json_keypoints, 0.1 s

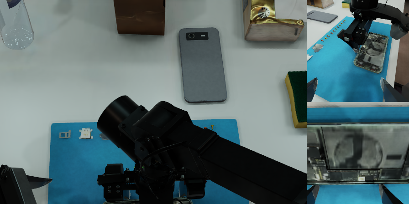R 283 -22 18, 2 -1 -100, -4 100 -1, 82. L 240 129 72, 37 -83 -41, -91 -41 0, 84. Camera 3 0 860, 47 -2 -88, -1 -100 2
{"right": {"points": [280.7, -21.2, 138.0, 284.6, -72.6, 18.3, 281.0, 29.0, 17.7]}, "left": {"points": [195.1, 229.0, 120.7, 192.3, 107.7, 71.8, 287.4, 150.3, 71.7]}}

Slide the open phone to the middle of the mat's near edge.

{"right": {"points": [279.3, -21.9, 139.7, 281.5, -72.0, 19.2, 278.0, 30.7, 20.3]}, "left": {"points": [194.9, 229.0, 120.6, 191.5, 107.5, 71.6, 287.7, 150.6, 71.4]}}
